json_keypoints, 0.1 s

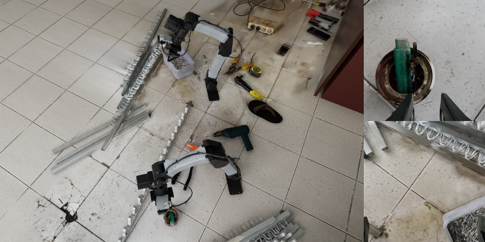R 278 -356 305, 49 1 -87, 1 -100 -1, 98. L 379 462 116, -2 58 -81, 99 9 4, 25. Camera 325 724 1282, -6 -53 -85, -99 11 0
{"right": {"points": [219.5, -357.4, 410.1, 277.7, -297.3, 305.7, 278.5, -415.5, 305.0]}, "left": {"points": [381.0, 392.3, 213.0, 401.4, 464.5, 116.6, 356.3, 460.4, 114.6]}}

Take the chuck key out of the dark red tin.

{"left": {"points": [378.0, 396.9, 203.7, 392.9, 471.8, 108.4, 348.9, 467.7, 108.6]}}
